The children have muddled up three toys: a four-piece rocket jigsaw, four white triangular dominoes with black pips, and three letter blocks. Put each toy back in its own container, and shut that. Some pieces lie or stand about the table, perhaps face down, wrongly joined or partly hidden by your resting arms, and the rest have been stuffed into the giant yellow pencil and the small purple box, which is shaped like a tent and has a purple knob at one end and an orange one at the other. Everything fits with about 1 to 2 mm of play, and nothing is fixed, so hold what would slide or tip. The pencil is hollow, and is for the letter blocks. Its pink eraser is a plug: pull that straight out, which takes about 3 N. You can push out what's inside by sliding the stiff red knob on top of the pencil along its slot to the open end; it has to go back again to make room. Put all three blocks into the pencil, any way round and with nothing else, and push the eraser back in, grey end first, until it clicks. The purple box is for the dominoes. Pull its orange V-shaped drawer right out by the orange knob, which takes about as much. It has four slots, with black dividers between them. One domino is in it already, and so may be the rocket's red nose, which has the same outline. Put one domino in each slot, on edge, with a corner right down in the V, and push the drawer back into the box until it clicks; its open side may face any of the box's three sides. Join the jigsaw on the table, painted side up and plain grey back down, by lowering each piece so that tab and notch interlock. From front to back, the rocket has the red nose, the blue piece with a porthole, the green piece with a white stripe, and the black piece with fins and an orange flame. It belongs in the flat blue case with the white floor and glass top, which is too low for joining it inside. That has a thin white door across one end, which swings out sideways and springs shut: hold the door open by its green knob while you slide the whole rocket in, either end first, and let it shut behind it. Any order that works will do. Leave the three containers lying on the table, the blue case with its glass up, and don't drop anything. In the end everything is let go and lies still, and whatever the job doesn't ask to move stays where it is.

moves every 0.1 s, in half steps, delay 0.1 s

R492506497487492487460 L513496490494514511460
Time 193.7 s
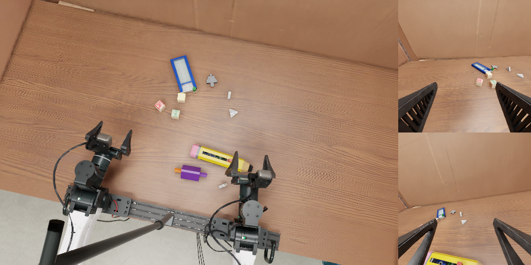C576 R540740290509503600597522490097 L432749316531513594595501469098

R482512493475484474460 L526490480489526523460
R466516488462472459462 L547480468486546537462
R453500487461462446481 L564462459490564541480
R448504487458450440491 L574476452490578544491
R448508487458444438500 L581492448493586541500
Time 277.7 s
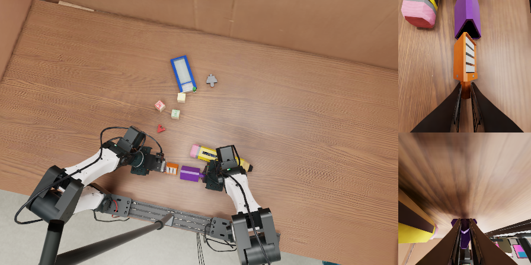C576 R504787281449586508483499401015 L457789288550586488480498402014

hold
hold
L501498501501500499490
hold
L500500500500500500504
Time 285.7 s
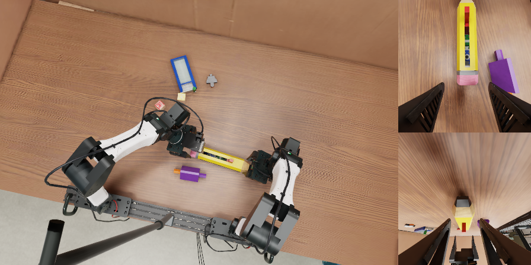C576 R544777288451586515467498405050 L491778305548586483467499405073

R496498501 L490512499
L492508500
L494504500
hold
hold
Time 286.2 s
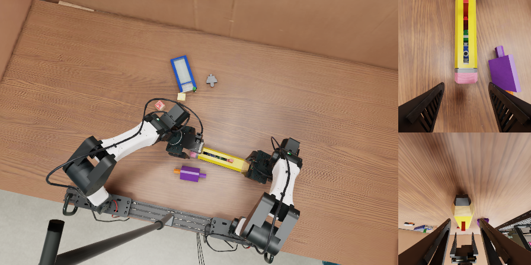C576 R543777288450585516468498405050 L489779304546587483468498405073

hold
R494512506499498499525 L504514499
R486526511499498499525 L510528496
R479536510497500500512 L516538493
R477542503493502501500 L520540489
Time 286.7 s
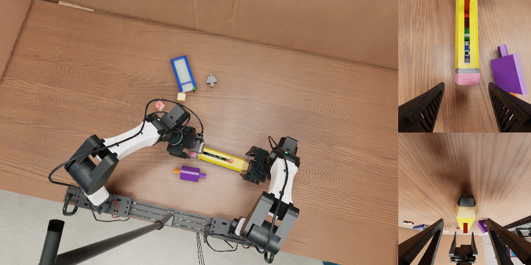C576 R542779290451585517470502404074 L490782304546587483468499405073

R477542500491504503500 L521534490
R480540500491506503500 L520532489
R486528497491506503500 L513520493
R493514496491506503500 L509508494
R497506497494504503500 L504500499
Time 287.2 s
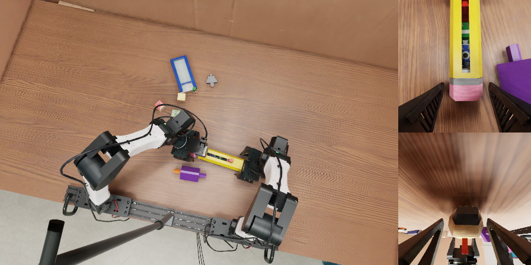C576 R538786291451585516471501404074 L493789303545587482467498406073

R499506499496504501500 L506498500
R499506499 L507498499
R499506499 L507498499
R499504499 L504498499
hold
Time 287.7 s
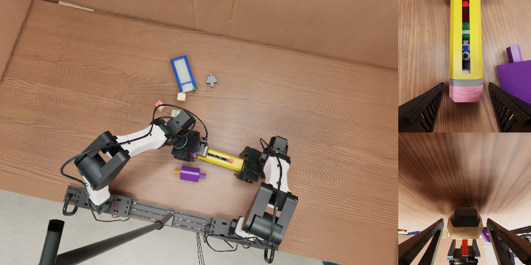C576 R538786291450585515470499405074 L493789303545587482468498405073

hold
hold
R500500500500500500469 L501500501500500500469
R501500499500500500469 L500500500500500500469
R501500499500500500485 L500500500500500500486
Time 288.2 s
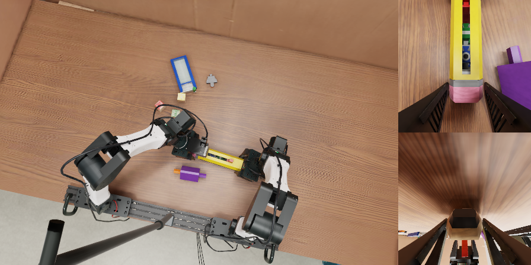C576 R538786291450585515469498405054 L494789303545587483468498405054

R500500500500500500494 L500500500500500500494
R500500500500500500494 L500500500500502500494
R501500499500500500494 L500500500500502500494
R500500500500500500504 L501498501500500500504
hold
L489500506
L474498511
L465500513
L456500512
L450498515
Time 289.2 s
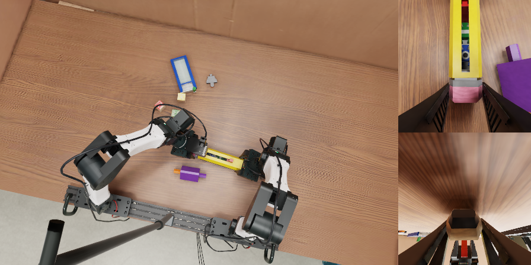C576 R538786291450585515469498405050 L492789303546587481467497406050

L449498517
L462496513
L473494507
L480494506
L482494504
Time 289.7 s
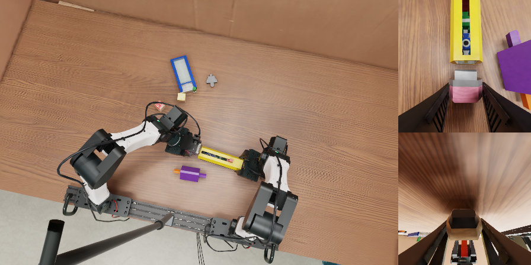C576 R538786291450585515469498405050 L488789305547586481467497406050

L482494504
L482494504
L489494506
L496494504
L500494503
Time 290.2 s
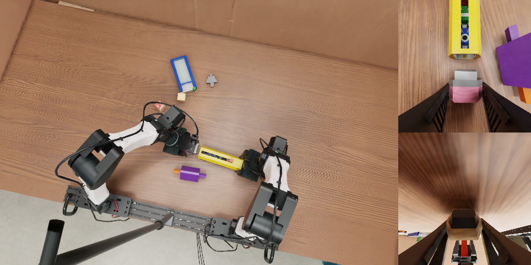C576 R538786291450585515469498405050 L485789305545587482468497405050

L501496501
L504496501
L504496501
L503496500
L504496501
L503496500
L503496500
L503496500
L503498500
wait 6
L490478496
L476458493501500501500
L439462473501500504500
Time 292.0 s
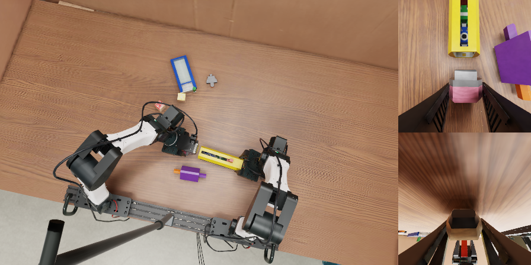C576 R538786291450585515469498405050 L484788305545588482468497405050

L411478453503500506500
L390498437501502510500
L384504434501502513500
L407516451504504510500
L428530467506504509500
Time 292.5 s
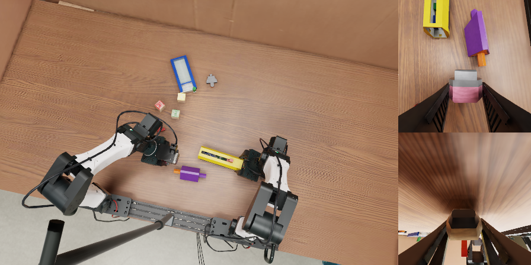C576 R538786291450585515469498405050 L465782294543589483469496405050

L456544481503504509500
L477546491504502507500
L490532499503502506500
L487524496497500508500
L489520494497500508500
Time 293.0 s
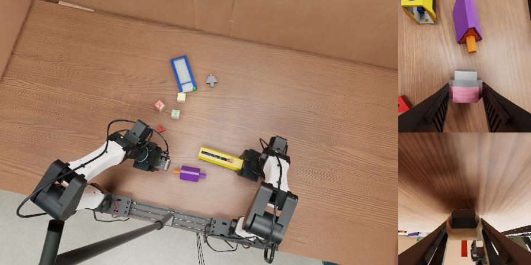C576 R538786291450585515469498405050 L459786291542589485468499405050

L490520496497500508500
L490520496497500508500
L490518496497500508500
L492514497499500507500
L494508497
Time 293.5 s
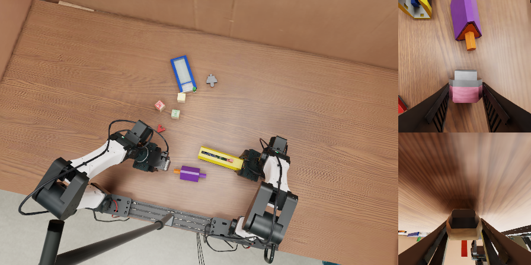C576 R538786291450585515469498405050 L458788291540590484468498405050

L497504497
L499502499
hold
hold
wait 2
L500500500499500499536
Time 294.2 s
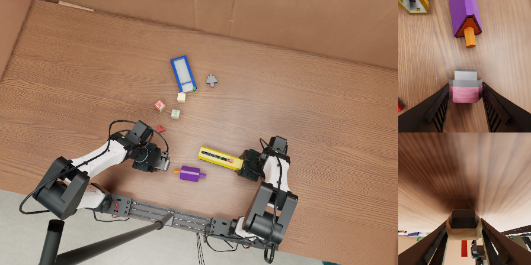C576 R538786291450585515469498405050 L458788291539591484468497405050

L500500500499500499536
L501500499500500500519
hold
L504486504
L507472510
L504452513
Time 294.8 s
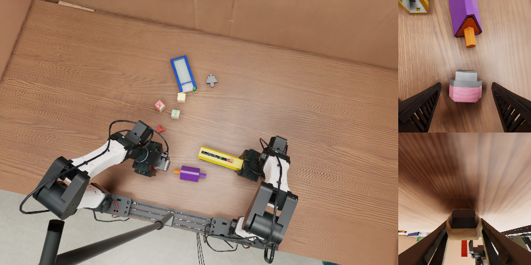C576 R538786291450585515469498405050 L457788291538591483468496405084

L506434523
L513416524507500490500
L520406528509498489500
L563402527510496476500
L605400526510494465500
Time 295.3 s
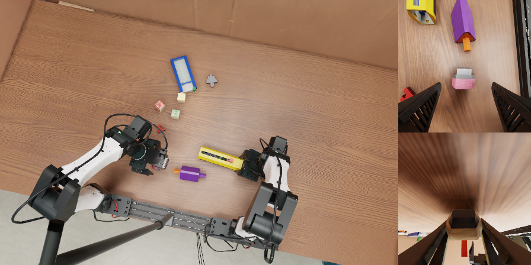C576 R538786291450585515469498405050 L458778291538591482469494405084

L637416513502492456500
L653428507495490452500
L654454499482492453500
L653472495473494456500
L650492492468500459500
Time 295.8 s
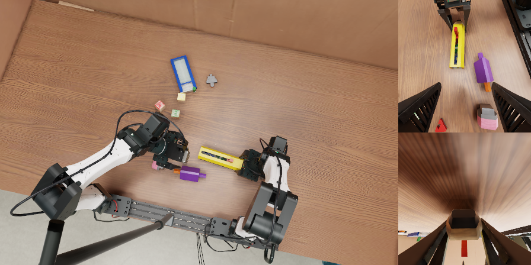C576 R538786291450585515469498405050 L486768296564576488470510405084

L650502490463504460500
L637522488465508467500
L623534485466510472500
L592532479473506484500
L568526478479504493500
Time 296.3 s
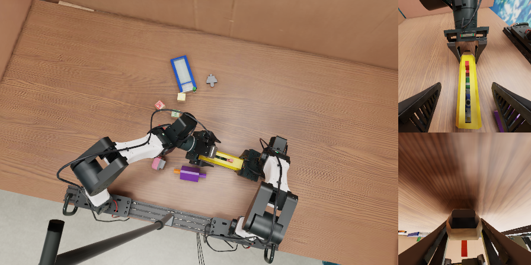C576 R538786291450585515469498405050 L514776297580555476468505405084

L543504483487502496500
L530490496493500496500
L520484500
L518484502
L517484500
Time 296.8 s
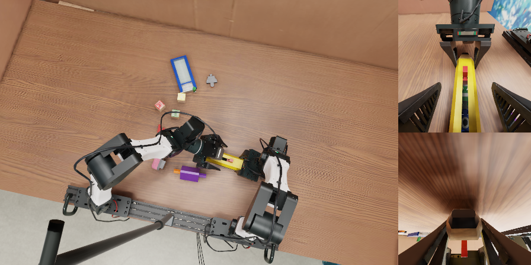C576 R538786291450585515469498405050 L519779294580553472468499405084

L517486500
L514488500
L507494499
hold
hold
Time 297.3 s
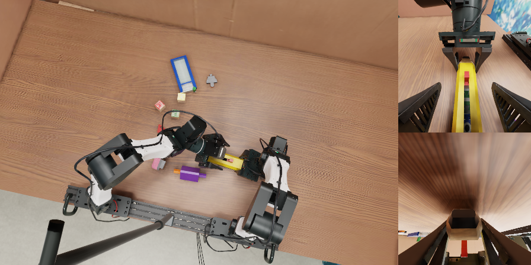C576 R538786291450585515469498405050 L521778294581551471468499405084

hold
hold
L509506497501500499460
L518512493501500499460
L524518490501500501466
L524520490500498503484
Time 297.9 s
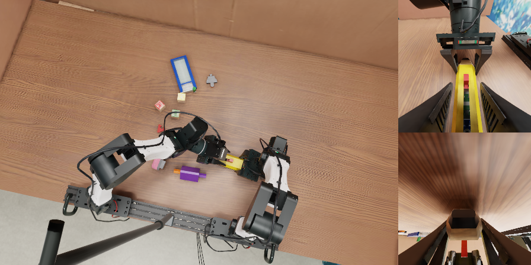C576 R538786291450585515469498405050 L523778293581550470466499406041

L524518496501496501493
L524518502503494503500
L514514506501494504500
L506508509501494504500
L501504510503494503500
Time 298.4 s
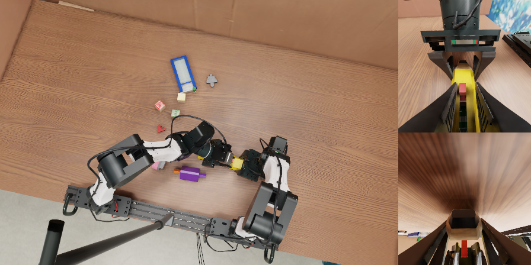C576 R538786291450585515469498405050 L527781290581550469465498406030

L500504511503494503500
L500504511503496503500
L500504511
L500504508
L497506506
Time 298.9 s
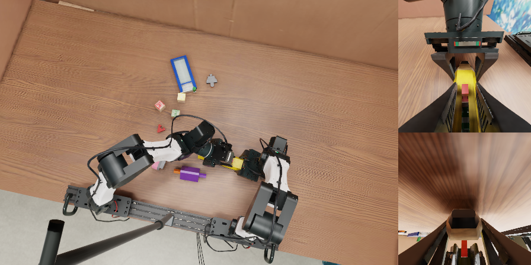C576 R538786291450585515469498405050 L528781291581550470466499406030

L497504503
L497502503
hold
hold
hold
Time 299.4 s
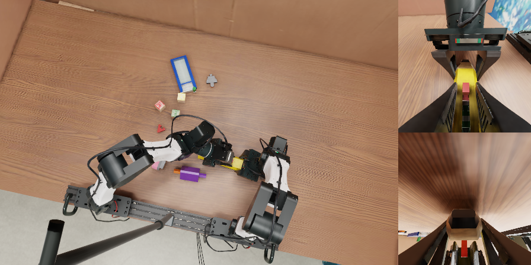C576 R538786291450585515469498405050 L528782292581551471467499406030

L500500500501500499477
L500500500501500499477
L480500508501500499491
L460502517
L445502518
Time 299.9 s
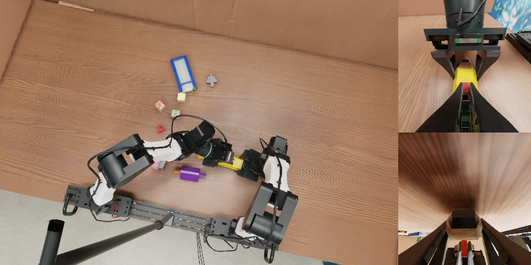C576 R538786291450585515468498405050 L527782292581551471467499406010

L432502522
L428502524
L426502522
L426502522
L429502522
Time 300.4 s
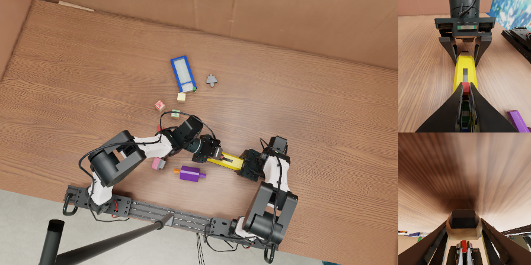C576 R538786291450585515468498405050 L517782295581550470466499406010

L428502521
L428502521
L433500518
L441500517
L458500511
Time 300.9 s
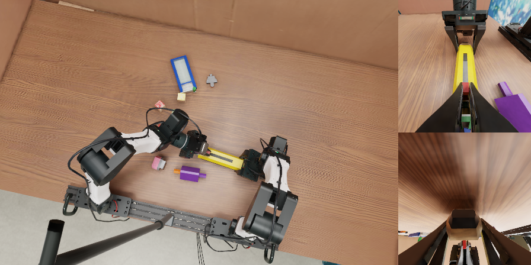C576 R538786291450585515468498405050 L506782299581550470466499406010

L472500505
L480500503
L482500501
L483500500
L483500500
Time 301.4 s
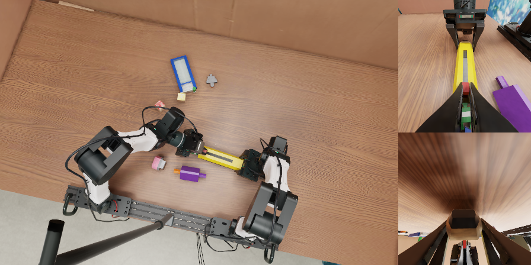C576 R538786291450585515468498405050 L503782300581550470466499406010

L489500500
L493500499
L496500499
L496500499
L526500489
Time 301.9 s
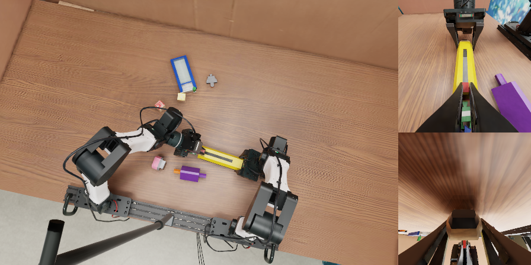C576 R537786291450585515469499405050 L502782300581550471467499406010

L554500478
L582500472
L602500464
L612500462
L613500461
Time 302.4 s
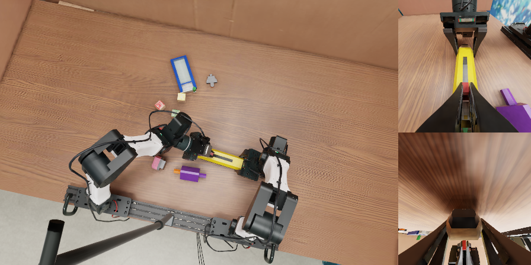C576 R538786291450585516470500405050 L511781297582551473468501405010

L599500467
L586500471
L558500479
L541502485
L528502489
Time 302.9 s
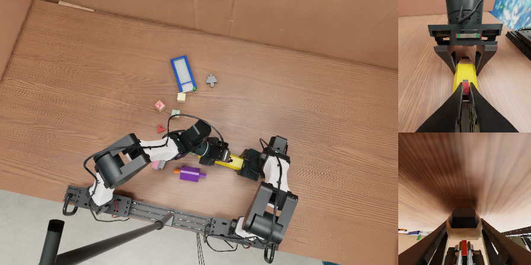C576 R538786291450585516470500405050 L525781293581552473468501405010

L526500489
L526502489
L526502489
L520502492
L510500493
